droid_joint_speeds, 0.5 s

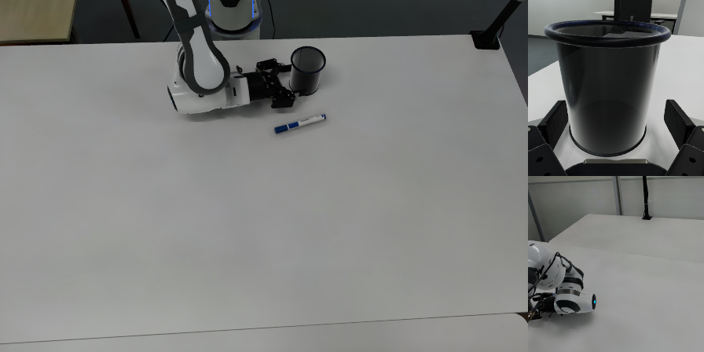R joints -43 31 39 -132 53 102 -152, 388 218 35, -34 93 -14, 94 34 3, 88. Camera 1064 118 858, -42 1 -91, -3 100 2

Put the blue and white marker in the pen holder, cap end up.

[0.26, -0.26, 0.00, 0.50, -0.70, 0.49, 0.76, 0.00]
